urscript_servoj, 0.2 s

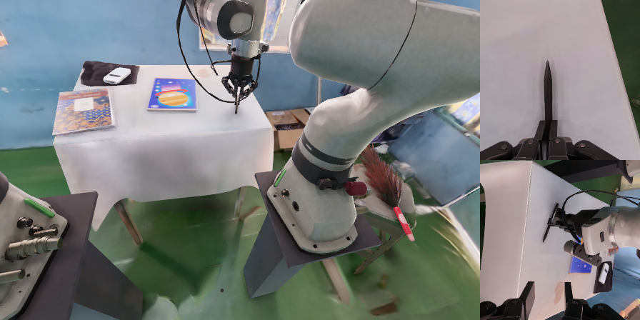R joints -32 27 -1 -93 34 85 129, 530 -454 253, -13 73 -67, -12 66 74, 35. L joints -35 48 -19 -91 21 135 -47, 429 -235 15, 0 0 -100, -29 -96 0, 8. Camera -244 -28 445, 64 -25 -73, -24 -96 12
servoj([-0.5520, 0.4733, -0.0224, -1.6186, 0.5859, 1.4784, 2.2481]) # right
rq_move(155) # right
servoj([-0.6094, 0.8464, -0.3359, -1.5931, 0.3628, 2.3583, -0.8227]) # left
rq_move(232) # left

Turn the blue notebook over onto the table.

rq_move(154) # right
servoj([-0.6113, 0.8495, -0.3338, -1.5916, 0.3651, 2.3615, -0.8244]) # left
rq_move(244) # left
